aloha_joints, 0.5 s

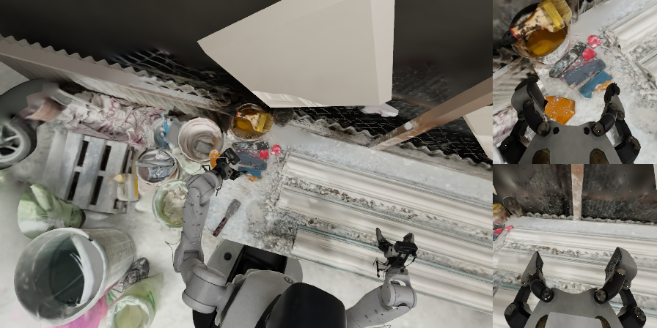R joints -87 -76 121 -128 -48 -27 61, 451 -343 237, 92 26 -28, 27 -96 0, 120. L joints 85 -70 -112 -112 53 -34 -65, 463 348 131, 74 -30 -61, -40 -91 -4, 111. Camera 287 221 1438, 14 6 -99, 41 -91 0
[1.483, -1.229, -1.947, -1.948, 0.917, -0.591, -1.140, 0.92, -1.518, -1.322, 2.119, -2.229, -0.838, -0.468, 1.069, 1.00]

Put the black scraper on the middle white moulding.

[0.927, -0.580, -1.171, -1.263, 0.907, -1.001, -0.510, 0.58, -1.518, -1.322, 2.119, -2.229, -0.838, -0.468, 1.069, 1.00]
